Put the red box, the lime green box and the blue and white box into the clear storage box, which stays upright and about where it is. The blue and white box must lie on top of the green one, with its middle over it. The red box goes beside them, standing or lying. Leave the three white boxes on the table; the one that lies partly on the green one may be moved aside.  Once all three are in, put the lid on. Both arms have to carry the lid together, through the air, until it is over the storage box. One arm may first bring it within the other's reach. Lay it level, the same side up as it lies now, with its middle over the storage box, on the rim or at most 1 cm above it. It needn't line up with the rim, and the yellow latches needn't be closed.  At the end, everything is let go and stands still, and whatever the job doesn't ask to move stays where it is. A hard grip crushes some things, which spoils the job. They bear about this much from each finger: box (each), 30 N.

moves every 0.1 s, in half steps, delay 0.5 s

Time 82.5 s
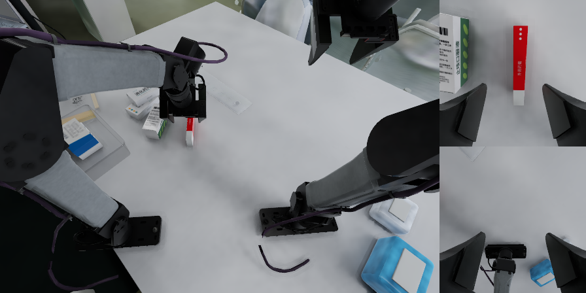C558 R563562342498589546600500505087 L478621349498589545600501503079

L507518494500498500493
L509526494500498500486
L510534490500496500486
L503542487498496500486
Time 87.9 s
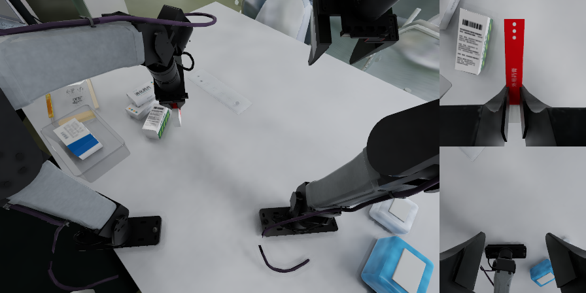C558 R563562342498589546600500505087 L470605348493589546599500514013

L406496458498474500500
L407494462500474500500
L410492463500476500500
L414492466502478500500
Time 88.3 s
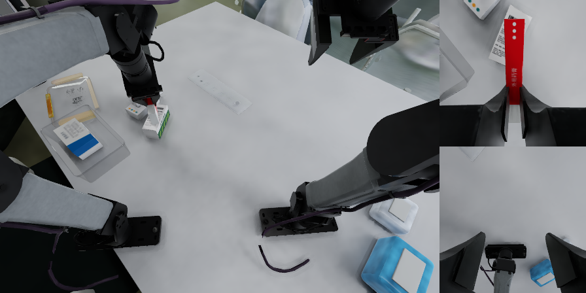C558 R563562342498589546600500505087 L454600344485589544595501531013

L417496468502480500500
L426496472503484497500
L449490483506490499500
L463496492510496498500
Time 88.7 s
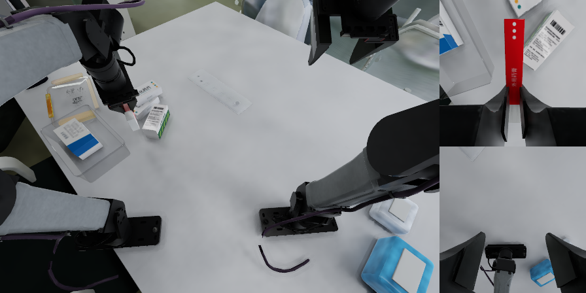C558 R563562342498589546600500505087 L438602339477590538588502548013

L472504496510498498500
L472506496510498498500
L475502500510498500500
L480498503510500500500
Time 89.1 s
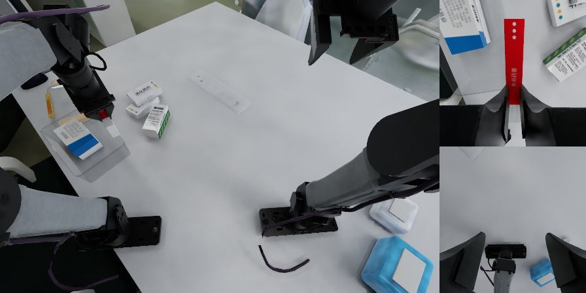C558 R563562342498589546600500505087 L424604334471590531579504561013

L482496504510500500500
L484494504510500500500
L486494503510500498500
L486494503508502498500
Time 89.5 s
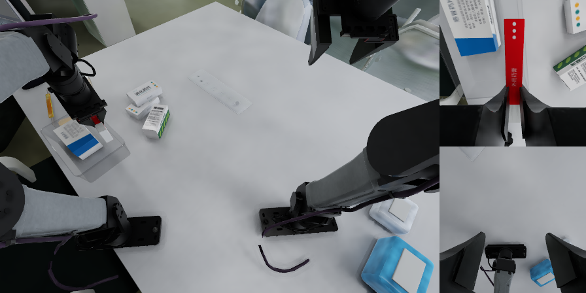C558 R563562342498589546600500505087 L419607332470591529576504565013

L486494503508502498500
L493494504508502498500
L497492503506504499500
L499490504506504499500
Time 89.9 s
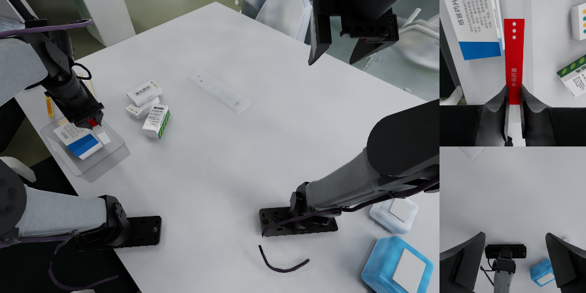C558 R563562342498589546600500505087 L416609331469590530574504567013

L499488504506504499500
L499488504506504499500
L501488504506504499500
L501490504506504499500
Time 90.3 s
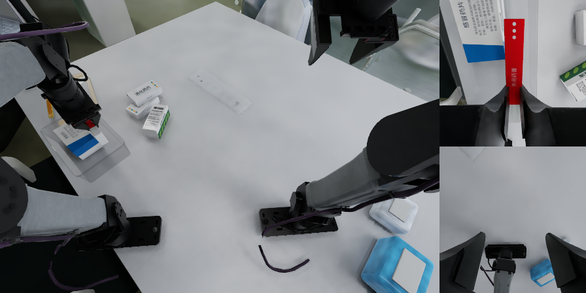C558 R563562342498589546600500505087 L414610331468590530573504569013

L501490504506502499500
L500490502
L500492502
L500496500
hold
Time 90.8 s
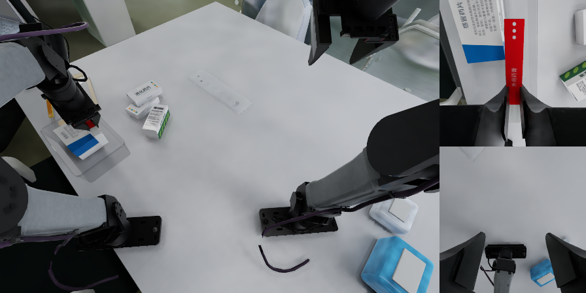C558 R563562342498589546600500505087 L414610331468590530573503568013

hold
hold
L502520502496502499500
L504540501493504497500
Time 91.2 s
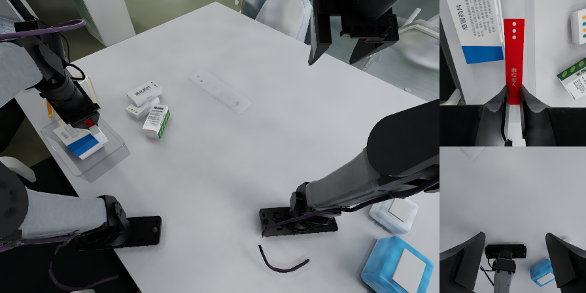C558 R563562342498589546600500505087 L414609331469589532574501567013

L504566501493504497500
L504582499493504497500
L503572503493502497500
L500560508
L499548513
L500550508
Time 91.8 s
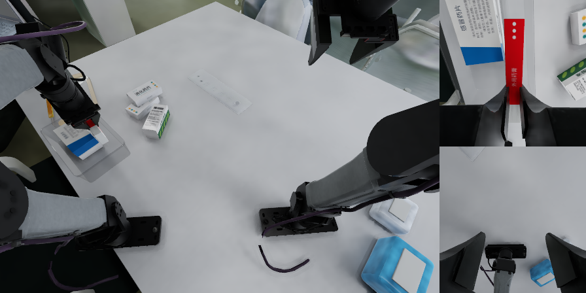C558 R563562342498589546600500505087 L414611331469589533574501567013

L501548504
L501540504
L501536504
L502534502
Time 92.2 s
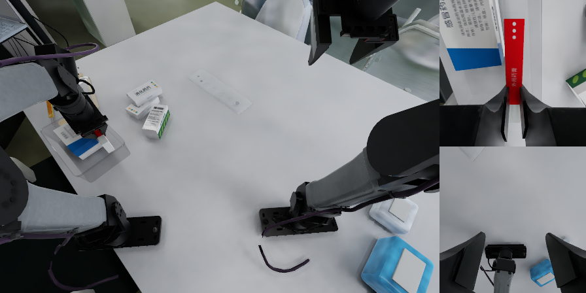C558 R563562342498589546600500505087 L414620331471590531575502566013

L504536499
L503536497
L503534497
L503528497
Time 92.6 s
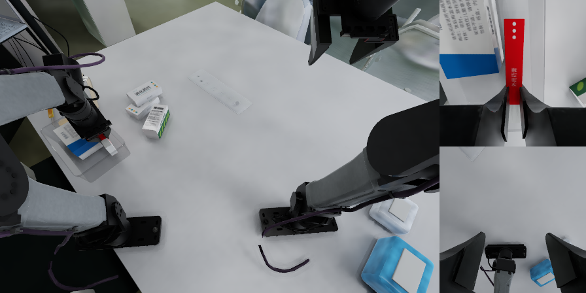C558 R563562342498589546600500505087 L414625331470590532575501566013

L503524497
L503520495
L505520495493502497500
L505520493493502497500
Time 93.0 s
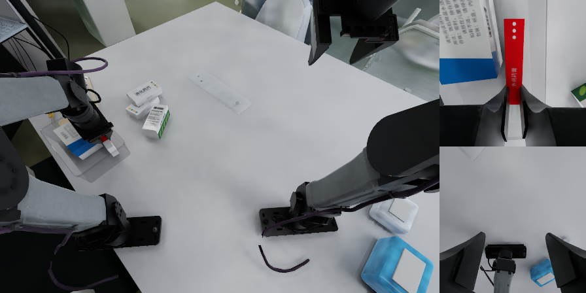C558 R563562342498589546600500505087 L414628332470590532575501566013

L505520493493502497500
L504518491493500497500
L503510495
L502504500
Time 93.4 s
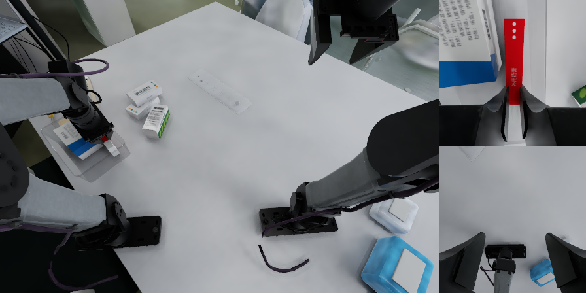C558 R563562342498589546600500505087 L414628332470589533575501566013

hold
hold
L502502498500500500517
L502502498500500500517
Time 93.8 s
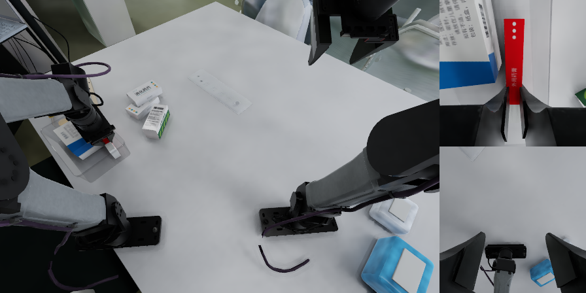C558 R563562342498589546600500505087 L414631332471591531575502566013

L502500498500500500512
hold
hold
hold
L500474500
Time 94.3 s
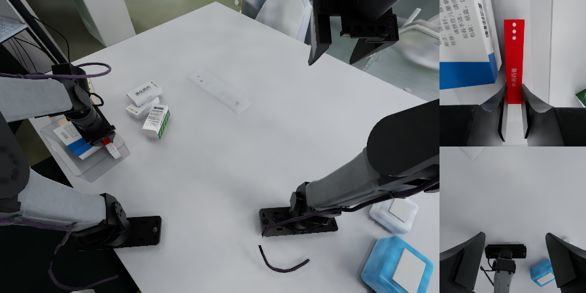C558 R563562342498589546600500505087 L414631331471591531575502566022

L500448500
L500406500
L499366504
L488366527504502501500
L482392539500506502500
L479444550496508501500
L474486555492510500500
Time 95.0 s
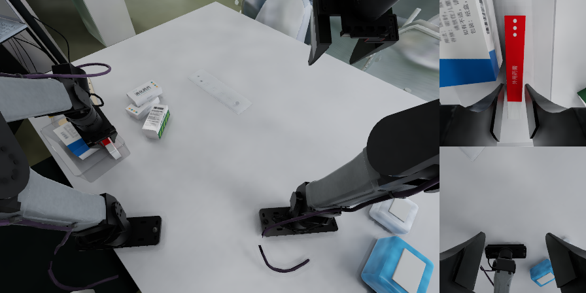C558 R563562342498589546600500505087 L414630331471591529575502566029

L471504562494512499500
L476498547498510500500
L472486558505510503500
L468482573509510504500
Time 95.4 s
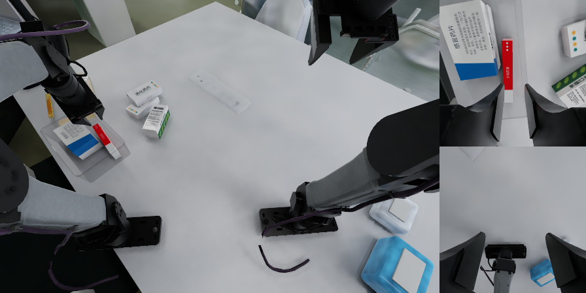C558 R563562342498589546600500505087 L411610340469588536576500565029

L458482594512512506500
L464486576509508504500
L466488576509510504500
L463486580512510506500
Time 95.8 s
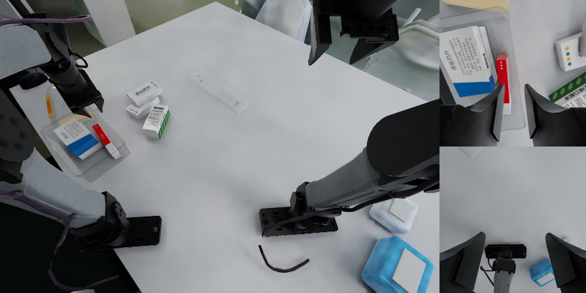C558 R563562342498589546600500505087 L408613347472590533579502562029

L458488594512512506500
L466490574510510506500
L466494574509510504500
L465498578509510504500
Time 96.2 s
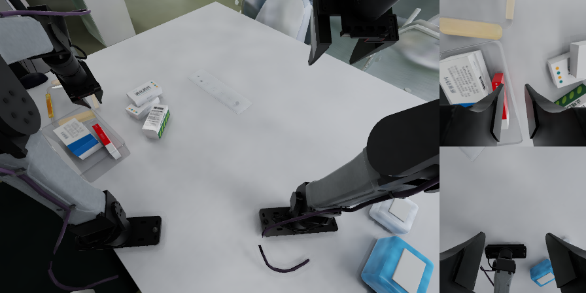C558 R563562342498589546600500505087 L404613358472589536581502559029

L457502592512510506500
L465502572509508504500
L467508569509508504500
L464508576512510506500
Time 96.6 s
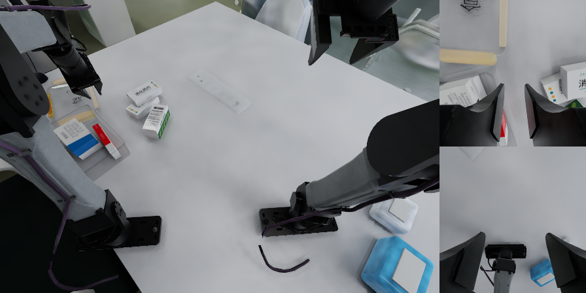C558 R563562342498589546600500505087 L400614369473588539583501555029

L457512590512512506500
L465510570509510504500
L464512568509510504500
L467512563509508504500
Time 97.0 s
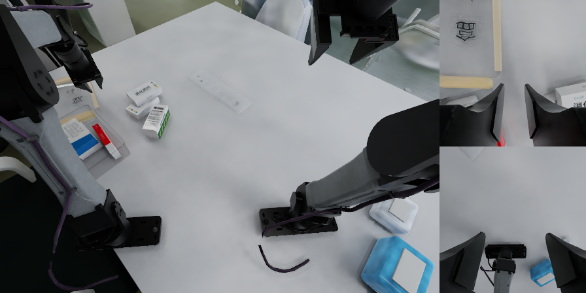C558 R563562342498589546600500505087 L396617379473587542585501552029

L467512569509508504500
L471516560507508505500
L478510540505506503500
L485514522502504502500
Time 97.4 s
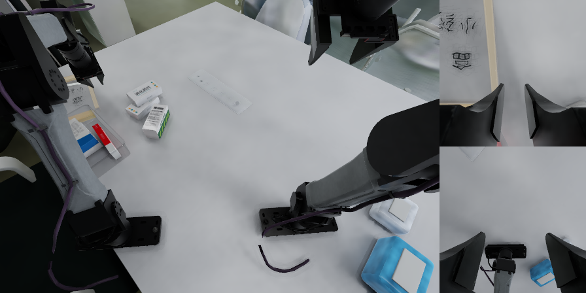C558 R563562342498589546600500505087 L392621389474585545587501549029

L487514515
L487516515
L487518515
L486514518507504503500
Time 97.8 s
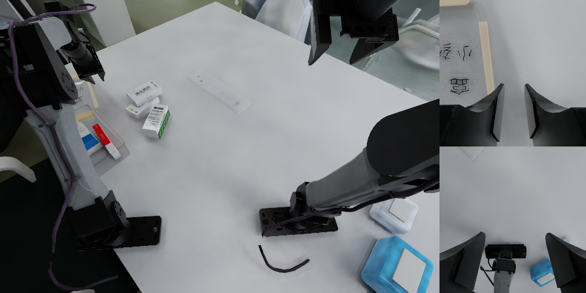C558 R563562342498589546600500505087 L388625398474584549589501546029

L486512518507504503500
L487518515507502503500
L488526509
L491528506
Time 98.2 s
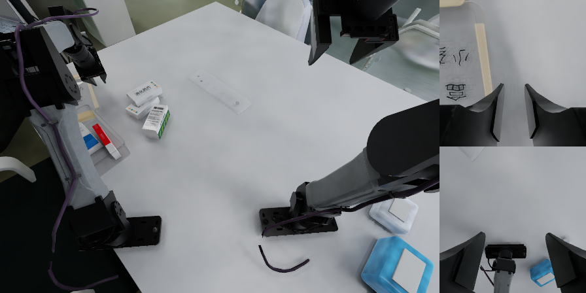C558 R563562342498589546600500505087 L387628399475584548589501545029

L491520506
L491516506
L491516504
L491516504
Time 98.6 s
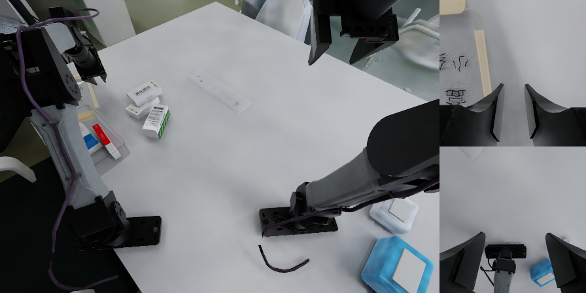C558 R563562342498589546600500505087 L387629401474583550589501545029

L492516502
L492514502
L496508501
hold
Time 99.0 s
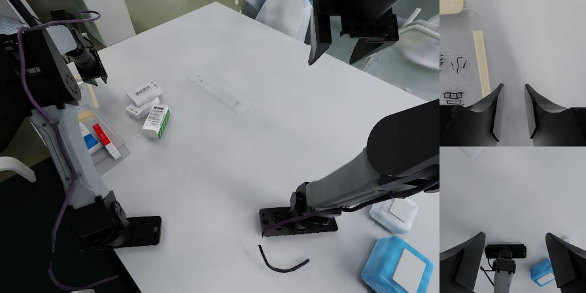C558 R563562342498589546600500505087 L387630402474582550589501545029

L500498502
L500496502
hold
hold
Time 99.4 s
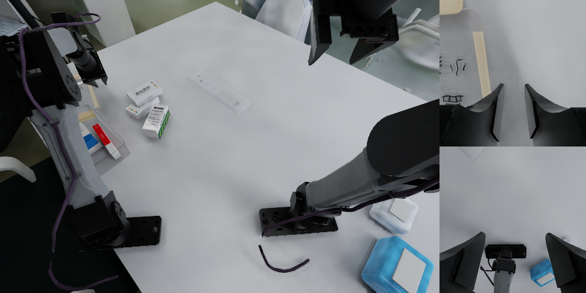C558 R563562342498589546600500505087 L386632402474583550589501545029

hold
L503506497
L507512496
L506518492
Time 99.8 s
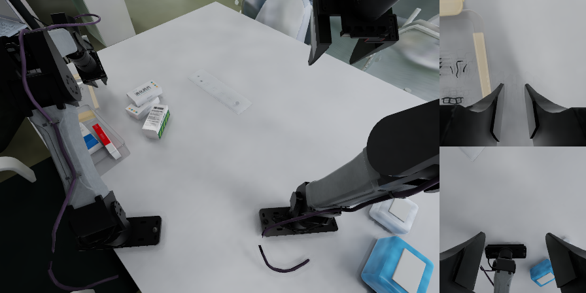C558 R563562342498589546600500505087 L385632402474582551590501544029

L505514493
L493502495502500500500
L484494493
L473496482500502500500
L465496473
L457496465496504501500
L453496455494504501500
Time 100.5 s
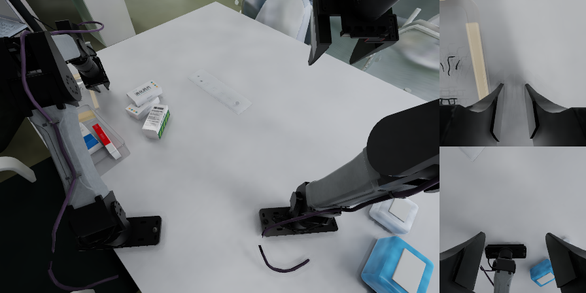C558 R563562342498589546600500505087 L386637400475583549590501544029

L449496448494506499500
L448496442494506499500
L445498439492508502500
L447498438492508502500
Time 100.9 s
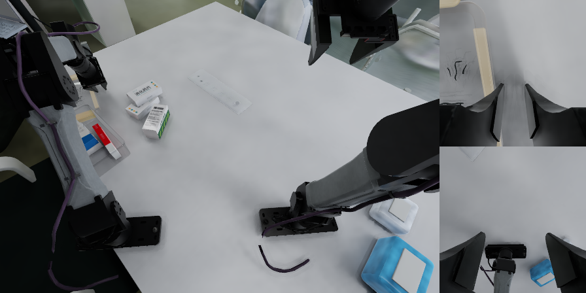C558 R563562342498589546600500505087 L384637400476582551590499543029

L462498449490506502500
L471498453490506502500
L476498456492506500500
L480498455492506500500
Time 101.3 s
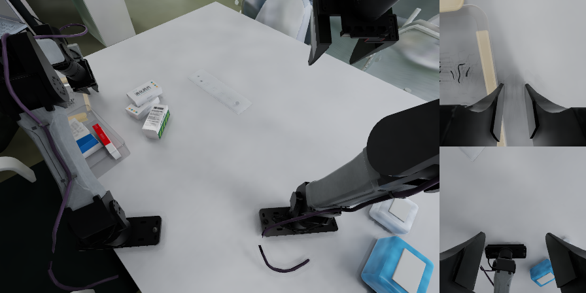C558 R563562342498589546600500505087 L376637396479582554592498539028

L482498457492502500500
L482498459492502500500
L482498459492500500500
L482496459492500500500
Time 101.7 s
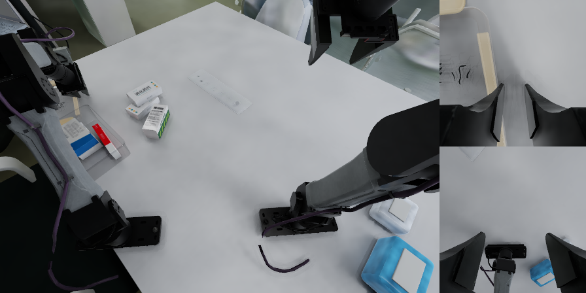C558 R563562342498589546600500505087 L369637392480581555593499536028

L482496459492500500500
L480498457492500500500
L485498460490500500500
L490498463489498498500
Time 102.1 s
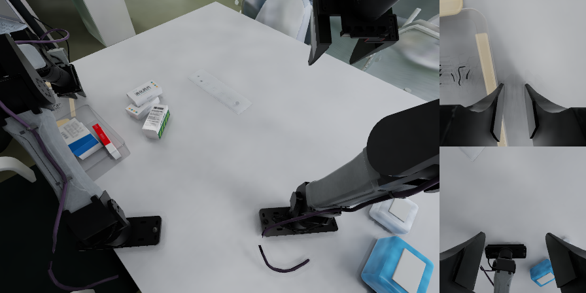C558 R563562342498589546600500505087 L367637390482581556595499532028

L495498468489498498500
L500496471491498498500
L502496473491498498500
L502496473491496498500
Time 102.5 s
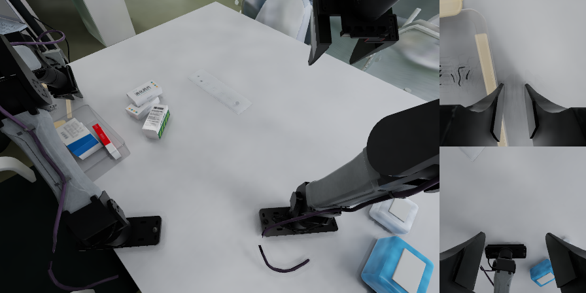C558 R563562342498589546600500505087 L365637388483581557595499531028

L502496473491496498500
L500496475491496498500
L502496483494498499500
L504496491
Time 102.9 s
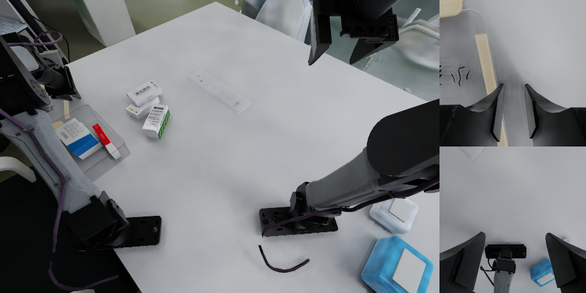C558 R563562342498589546600500505087 L363637387483581557595499530028

L504494499
L503494503
L501494506
L502494508
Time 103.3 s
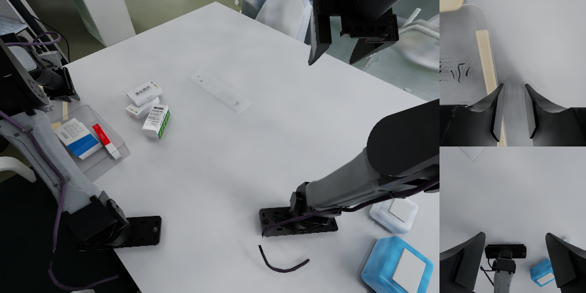C558 R563562342498589546600500505087 L363637385483582555595499531028

L502494508
L501494506
L501496506
L501496506
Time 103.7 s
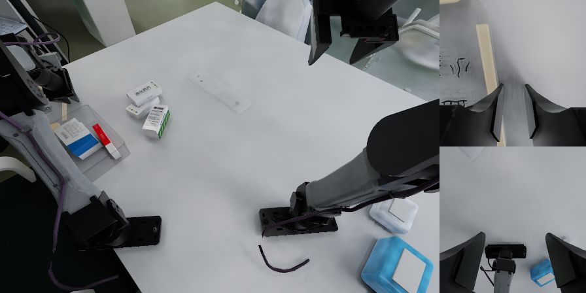C558 R563562342498589546600500505087 L363637383483583553595500531028

L501496506
L499496504
L498496502
L501472504505496497500
L504450507510494491500
L506414509517490486500
L507378515527488484500
L491374504538482477500
L473386488545480473500
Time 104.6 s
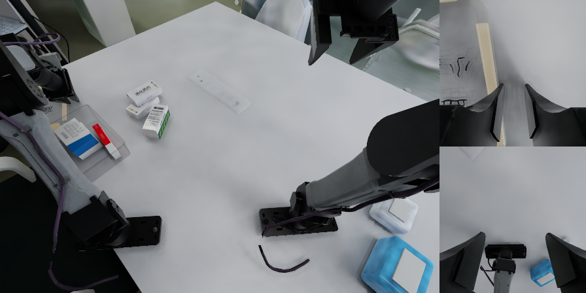C558 R563562342498589546600500505087 L363637383483584552595500532028

L462418468548476468500
L463452457545478465500
L465466465547480465500
L466460475552482468500
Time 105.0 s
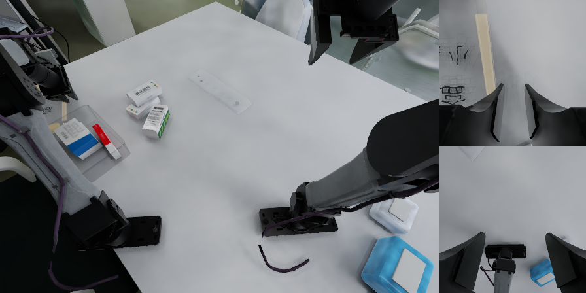C558 R563562342498589546600500505087 L366630381486584553593494536028

L465448481557484471500
L463440482558482474500
L461438484558482476500
L463444484558484476500
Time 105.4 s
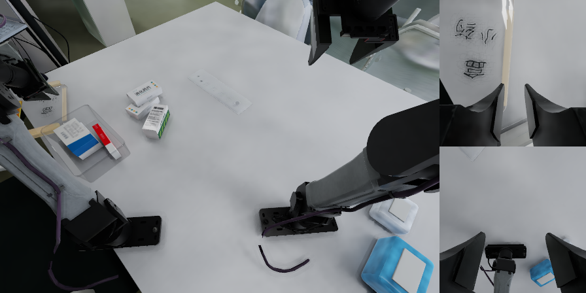C558 R563562342498589546600500505087 L360620371488577563584474547028

L465448483558484476500
L465452481556484477500
L467454481556484477500
L465450479557484479500
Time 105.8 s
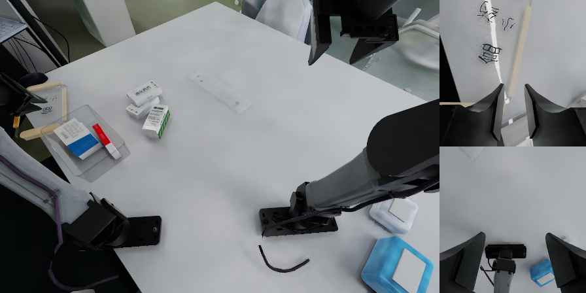C558 R563562342498589546600500505087 L355620361491567573570452553028

L466452477557486481500
L466454475555486481500
L465464473555486481500
L467476471552486478500
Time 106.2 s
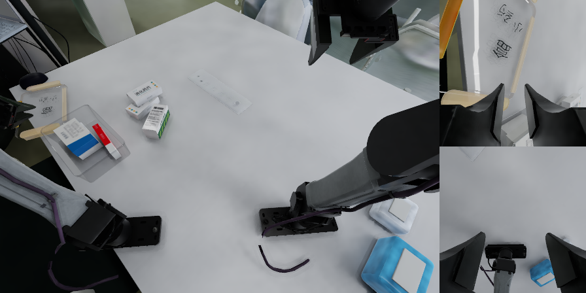C558 R563562342498589546600500505087 L350620354489554583552432551028

L470496466550486476500
L473514461547486473500
L477522462546488475500
L480518468543490480500
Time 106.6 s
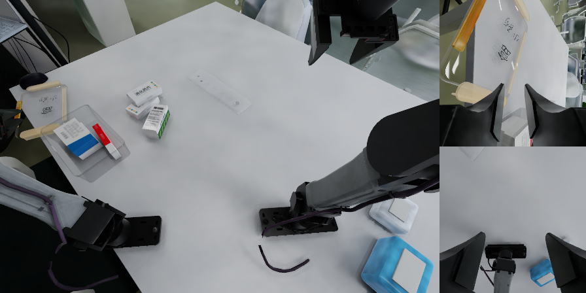C558 R563562342498589546600500505087 L345618347482538591534416542028

L486512473538494487500
L496500484528498496500
L499500486522500499500
L501504485520500499500
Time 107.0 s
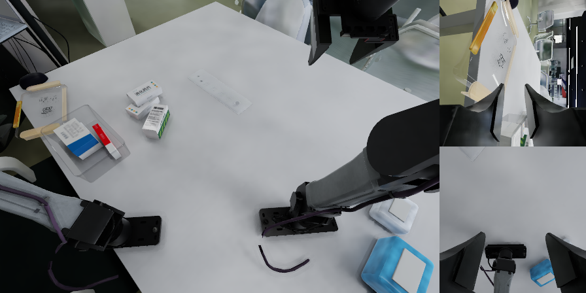C558 R563562342498589546600500505087 L339619341473522594516405527028

L500516484518500496500
L502526481515500494500
L502522483513500495500
L502520483514500497500
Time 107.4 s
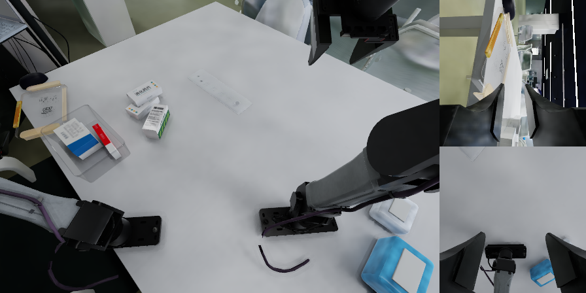C558 R563562342498589546600500505087 L336621337467512594504401514028

L502522483514500497500
L505520485512500499500
L506518488509502502500
L506510492507504505500
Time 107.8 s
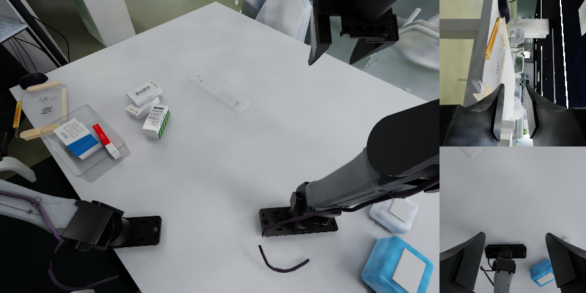C558 R563562342498589546600500505087 L334622335465507593500400507028

L507510494505504505500
L507514494503504503500
L507516494503504503500
L507512496503504503500
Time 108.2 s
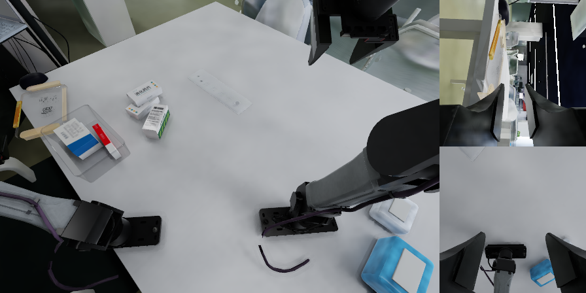C558 R563562342498589546600500505087 L334624333463504593496400503028

L506504499503504505500
L502494502502502508500
L500490502502502508500
L498492500
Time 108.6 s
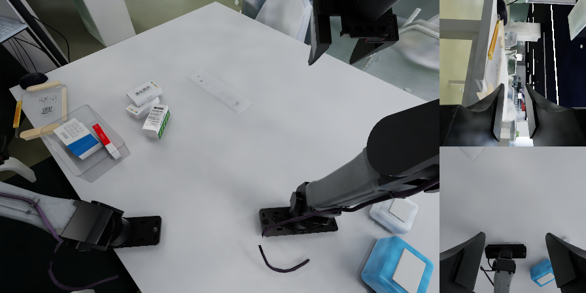C558 R563562342498589546600500505087 L334624333463503593496400502028

L496494501
L496498501
L496500501
hold
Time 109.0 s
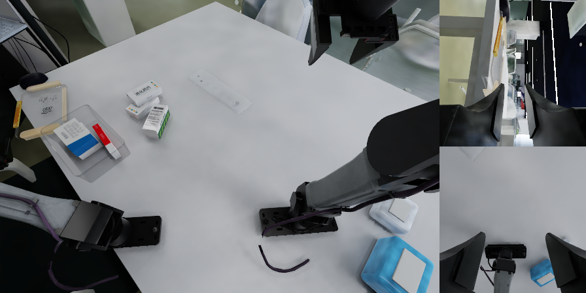C558 R563562342498589546600500505087 L335626332464502593497400501028

hold
L499522506500498498526
L503542512500498498526
L505562521500498498516
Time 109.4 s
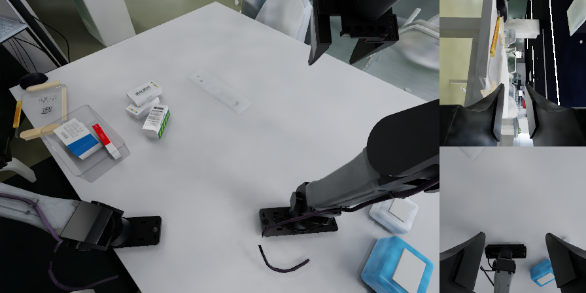C558 R563562342498589546600500505087 L335625332465501594499400500028

L504570528
L504544526
L498518535
L493500543
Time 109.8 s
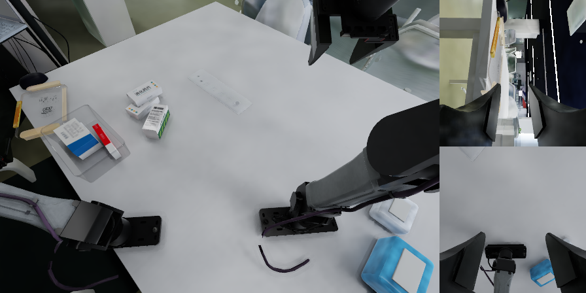C558 R563562342498589546600500505087 L334626332465501594499400500046

L490496535501496506500
L492502537
L493506532
L491506531
